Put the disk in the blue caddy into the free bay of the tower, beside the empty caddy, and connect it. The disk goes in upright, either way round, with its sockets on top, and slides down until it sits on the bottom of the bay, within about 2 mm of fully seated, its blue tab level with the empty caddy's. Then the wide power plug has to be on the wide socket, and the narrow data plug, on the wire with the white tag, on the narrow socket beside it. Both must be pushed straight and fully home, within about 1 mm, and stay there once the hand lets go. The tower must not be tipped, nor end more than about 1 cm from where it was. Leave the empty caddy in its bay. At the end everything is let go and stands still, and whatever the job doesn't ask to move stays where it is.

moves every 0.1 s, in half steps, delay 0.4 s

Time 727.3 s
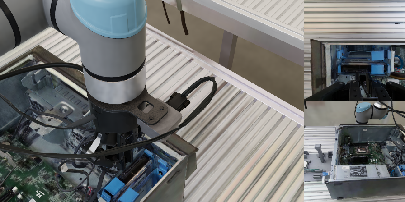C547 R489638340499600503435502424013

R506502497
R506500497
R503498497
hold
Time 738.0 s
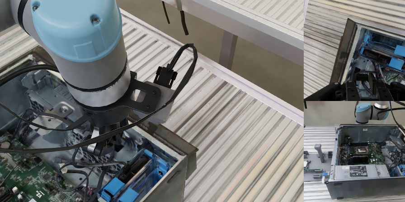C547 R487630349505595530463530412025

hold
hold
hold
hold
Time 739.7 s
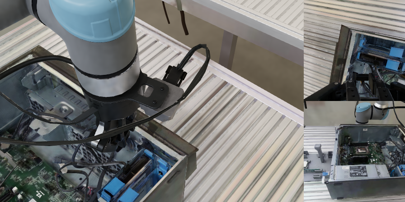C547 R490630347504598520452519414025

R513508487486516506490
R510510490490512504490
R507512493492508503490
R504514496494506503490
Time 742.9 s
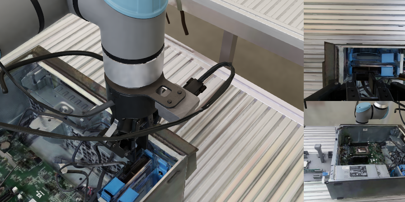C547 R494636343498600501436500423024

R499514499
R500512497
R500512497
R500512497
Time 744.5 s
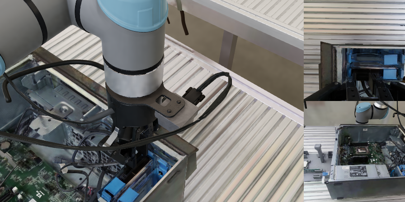C547 R494640343498600501436499423024

R500506500
R500500500
hold
hold
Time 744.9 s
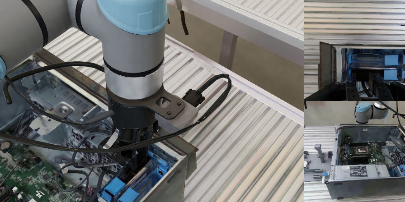C547 R494641343498600501436499423024

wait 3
R501500499500500500514
R501500499500500500505
R500500500500500500505
R500500500500500500505
hold
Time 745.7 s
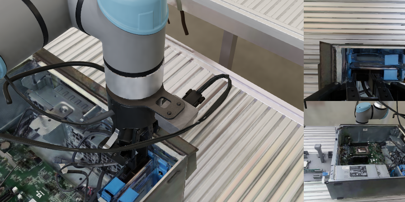C547 R494641343498600501436499423024

hold
hold
hold
hold
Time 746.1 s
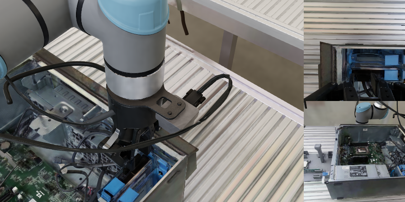C547 R494641343498600501436500423031

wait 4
R500492500
R500482500
R500482500500500500487
R501480499499500499487
R501482499499500499475
R501486499499500499475
R501490499499500499484
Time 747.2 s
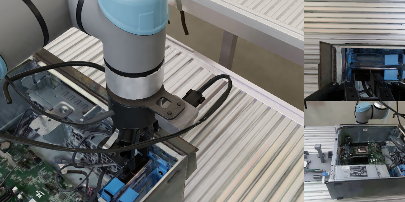C547 R494641343498600501436499423029

R501492499499500499488
R501494499
R503494500
R503494500
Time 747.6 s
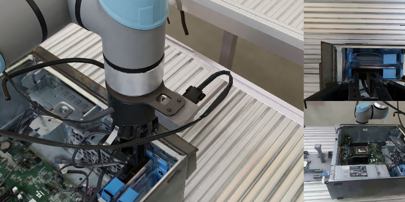C547 R494639343498600501436499423012

R501496501
R501496501
R500496500
R500496500
hold
R500498500
R500500500
R500502500
R500504500
hold
R500504500
R501504499
R501504499
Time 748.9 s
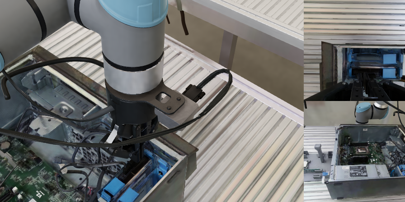C547 R494639343498600500436499423004

R501506499
R500508500
R500508500
R500510500
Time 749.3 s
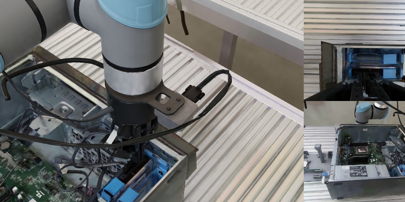C547 R494639343499600500436499423004

R500510500
R500510500
R500508500
R500506500
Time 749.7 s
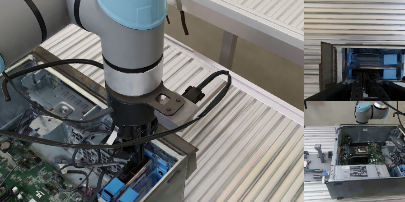C547 R494640343499600500436499423004

R500506500
R500500500
hold
hold
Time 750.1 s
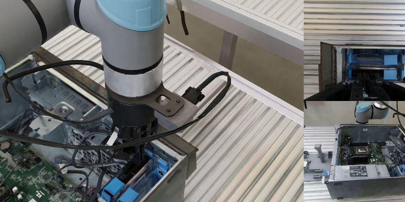C547 R494640343499600500436499423004

hold
R500466500500500500528
R500430500500500500528
R500398500500500500540
R501372499499500499540
R500394500499500499540
R500424500499500499540
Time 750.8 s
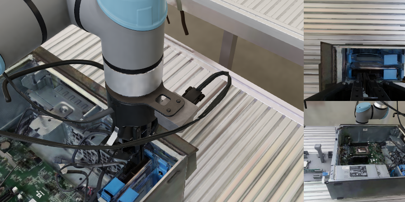C547 R494639343498600500436499423004

R500454500499500499540
R500476500500500500539
R500486500500500500531
R501492501500500500518
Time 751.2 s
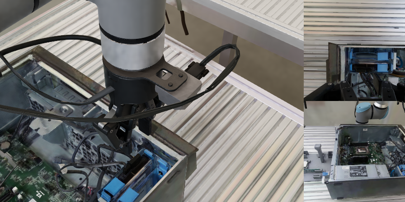C547 R494626343499600500436499423045

R501494501500500500506
R503496500
R501496499
hold
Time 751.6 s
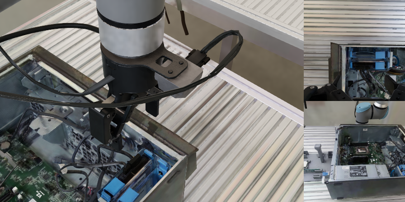C547 R494623343498600500436499423080

hold
hold
hold
hold
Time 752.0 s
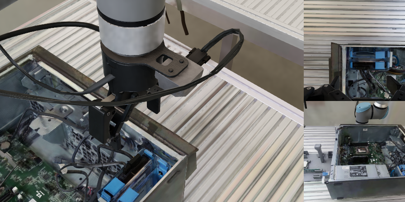C547 R494623343498600500436499423083

hold
hold
hold
hold
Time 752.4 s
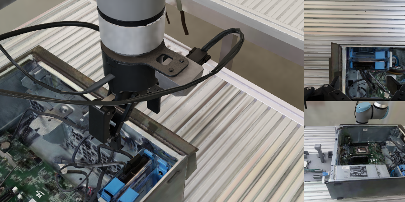C547 R494623343499600500436499423083

hold
hold
hold
hold
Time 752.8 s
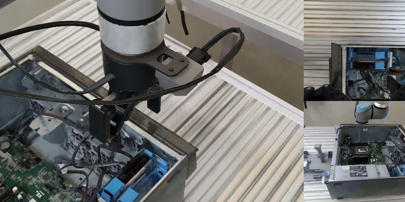C547 R494623343499600500436499423083

done
